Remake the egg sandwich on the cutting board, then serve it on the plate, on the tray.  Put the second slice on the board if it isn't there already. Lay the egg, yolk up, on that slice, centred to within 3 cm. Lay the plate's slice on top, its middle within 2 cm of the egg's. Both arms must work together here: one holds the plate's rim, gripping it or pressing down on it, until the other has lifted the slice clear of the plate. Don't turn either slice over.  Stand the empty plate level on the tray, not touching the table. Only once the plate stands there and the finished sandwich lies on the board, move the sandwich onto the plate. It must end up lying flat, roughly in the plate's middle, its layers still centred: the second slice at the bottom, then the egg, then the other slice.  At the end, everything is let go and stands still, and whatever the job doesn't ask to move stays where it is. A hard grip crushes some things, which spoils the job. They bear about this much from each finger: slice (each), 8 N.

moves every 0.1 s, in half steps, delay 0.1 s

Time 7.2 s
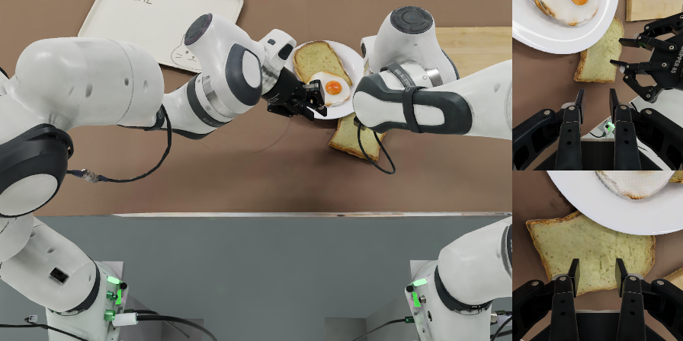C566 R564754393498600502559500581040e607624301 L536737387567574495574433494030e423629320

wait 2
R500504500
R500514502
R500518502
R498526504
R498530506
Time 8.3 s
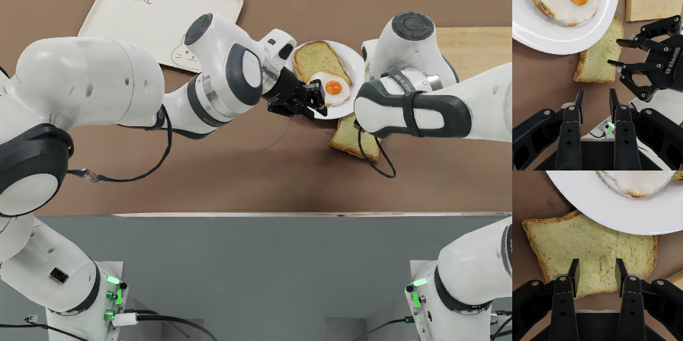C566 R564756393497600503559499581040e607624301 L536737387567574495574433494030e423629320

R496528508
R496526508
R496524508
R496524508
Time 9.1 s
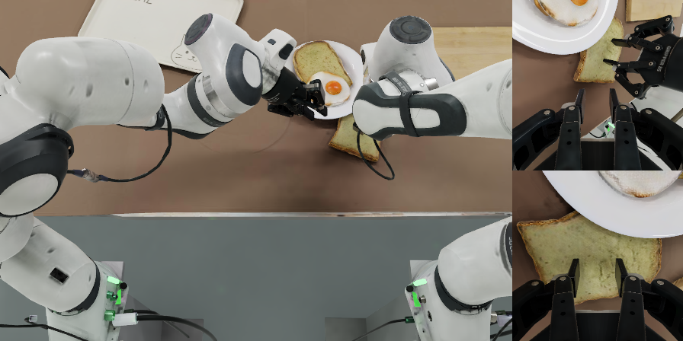C566 R564759393497600503559500581040e606624304 L536737387567574495574433494030e423629320

R496512508
R500500500500500500500
R500500500
hold
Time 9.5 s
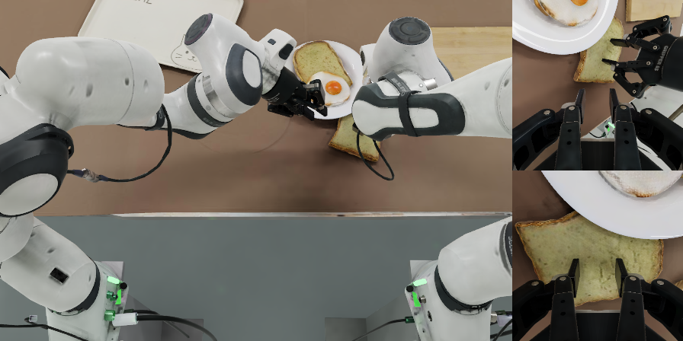C566 R564759393497600503559500581040e605624305 L535737387567574495574433494030e423629320

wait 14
R500506500
R500508500
R500510500
R500510500
R500512500
R500512500
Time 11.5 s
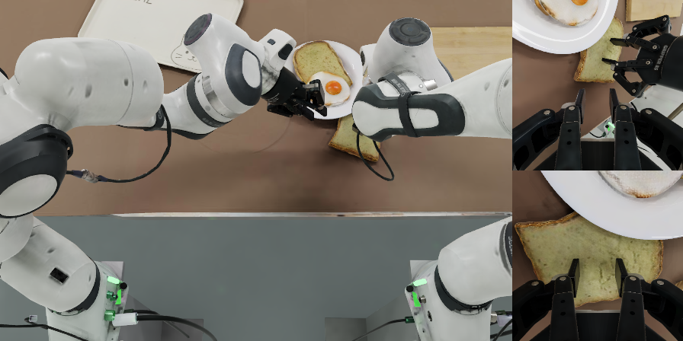C566 R564760393497600503559499581040e605624305 L535737387567574495574433494030e423629320

R500512500
R500514500
R500512500
R500512500
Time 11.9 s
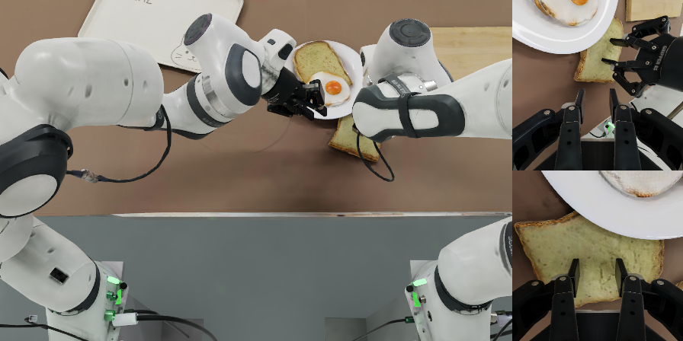C566 R564760392497600503559499581040e605624305 L535737387567574495574433494030e423629320

R500512502
R498514502
R500500500
R500500500
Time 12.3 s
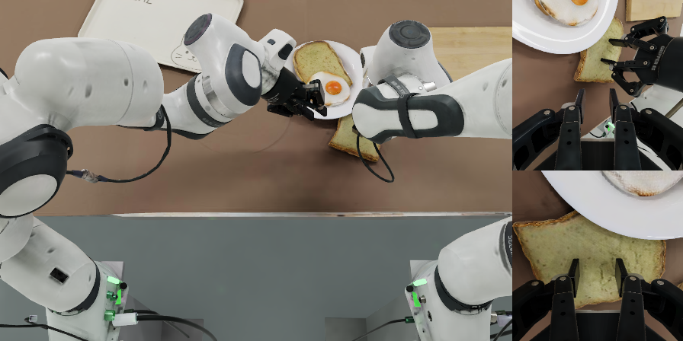C566 R564761392497600503559499581040e605624305 L535737387567574495574433494030e423629320

hold
hold
hold
hold
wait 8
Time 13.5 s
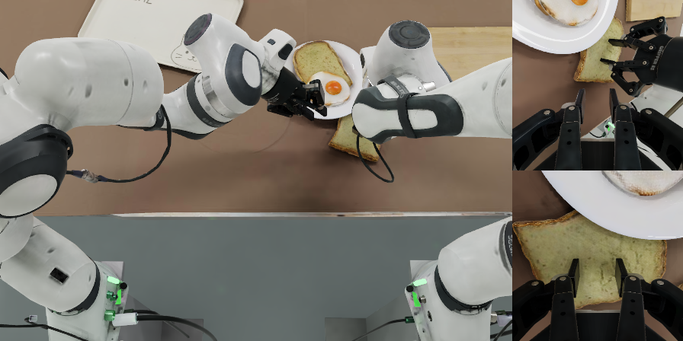C566 R564761392497600503559500581040e605624305 L535737387567574495574433494030e423629320

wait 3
R500508500
R500510500
R500512500
R500516500
R500518500
R500520500
R500520502
R498520502
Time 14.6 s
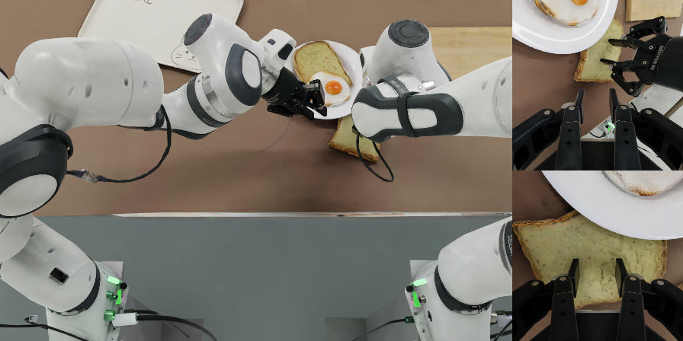C566 R564761392497600502559500581040e605624306 L535737387567574495574433494030e423629320

R498520502
R498518502
R498518502
R498518502
R500500500
hold
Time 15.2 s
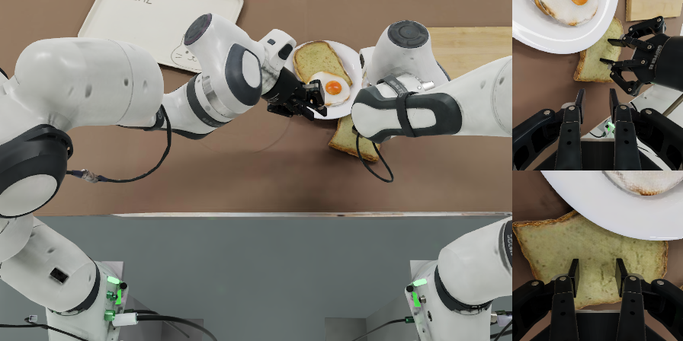C566 R564762392497600502559500581040e605624306 L535737387567574495574433494030e423629320

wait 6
R510500494
R522500486
R532500480
R542500474
R552498468
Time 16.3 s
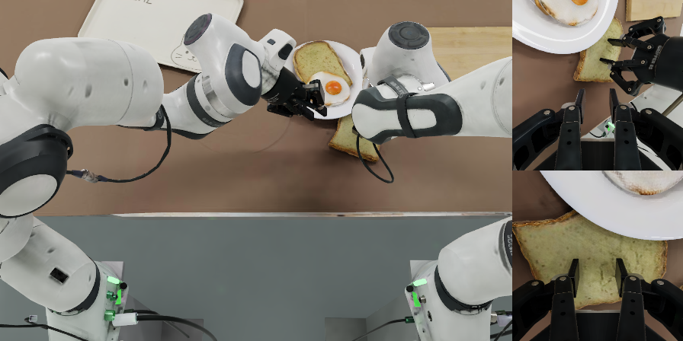C566 R565762392497600503559499581040e605624305 L535737387567574495574433494030e423629320

R556500462
R558500458
R556502456
R554502456
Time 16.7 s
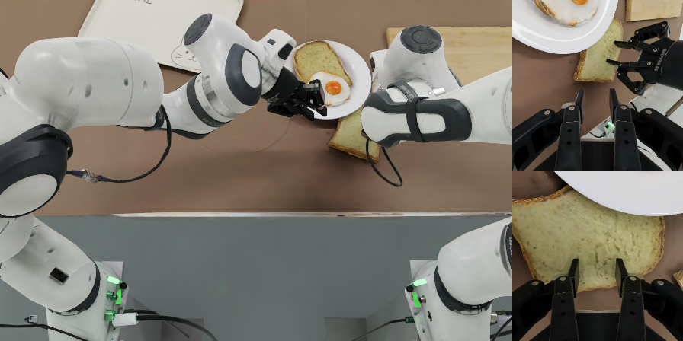C566 R571762390497600503559499581040e607624301 L535737387567574495574433494030e423629320

R554502456
R554504454
R550506456
R546506458
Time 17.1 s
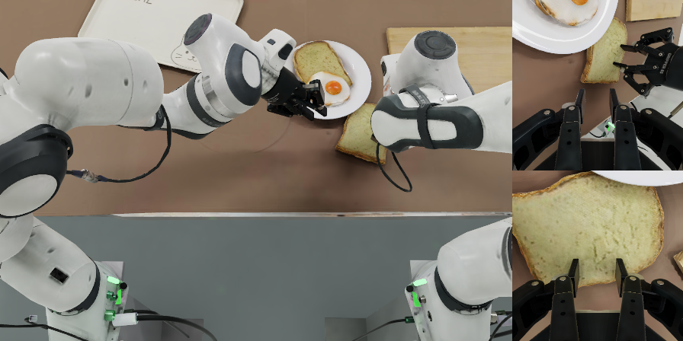C566 R576761387497600504559499580040e609624297 L535737387567574495574433494030e423629320

R536504464
R534504466
R534504466
R536502466
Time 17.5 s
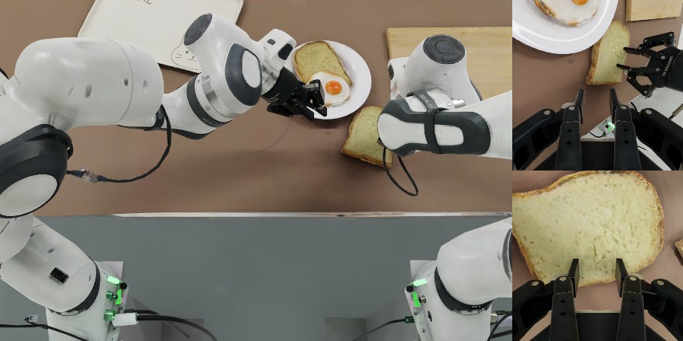C566 R578761385496600504560499580040e610624294 L535737387567574495574433494030e423629320

R536502464
R534502466
R528502468496498498500
R524504472496496498500
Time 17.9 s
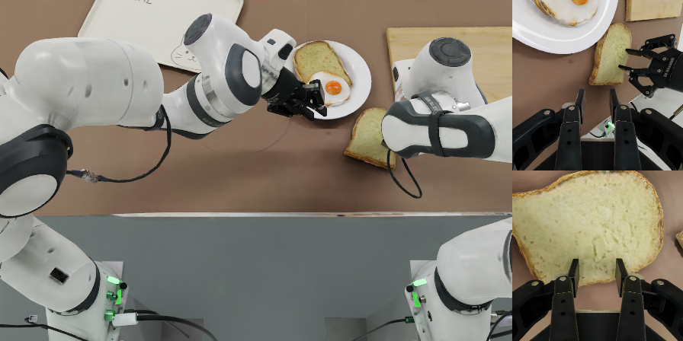C566 R580761384496600504560499580040e611625293 L535737387567574495574433494030e423629320

R522504474496496498500
R520504476496496498500
R518502476496498498500
R516502478
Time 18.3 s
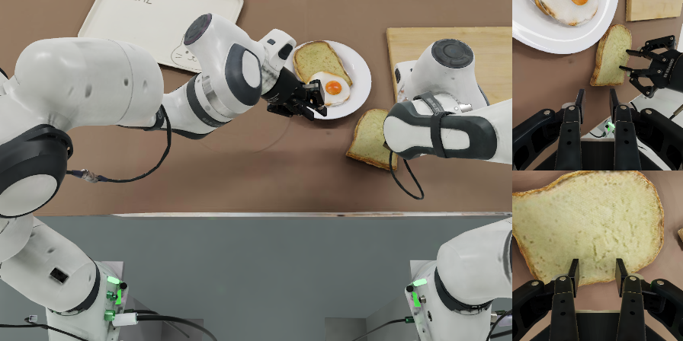C566 R581762383496600503559500580040e611625292 L535737387567574495574433494030e423629320

R514500482
R510502486
R500500500500500500500
R500500500
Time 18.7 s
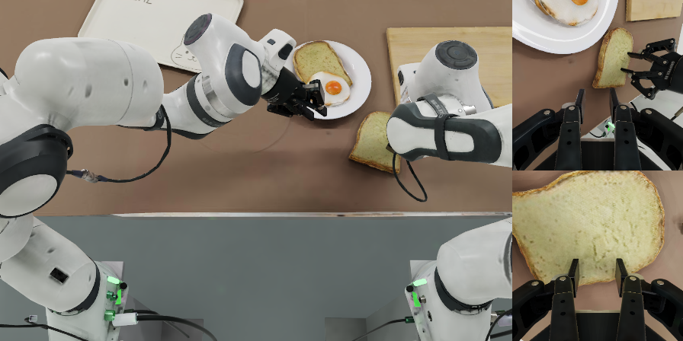C566 R582762382496600503559500580040e612625290 L535737387567574495574433494030e423629320

hold
R498498504
R496498504
R496498506
R496498506
R496498506
R496498506
R496498506
R496498506
R496498506
R500498498
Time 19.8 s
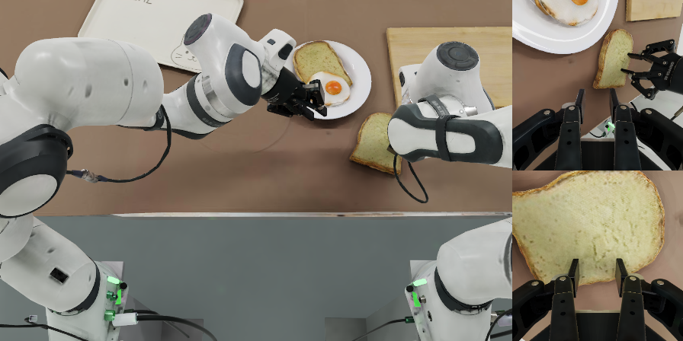C566 R583762381496600502560501580040e612625290 L535737387567574495574433494030e423629320

R506498490
R506498490
R510498486
R512498482
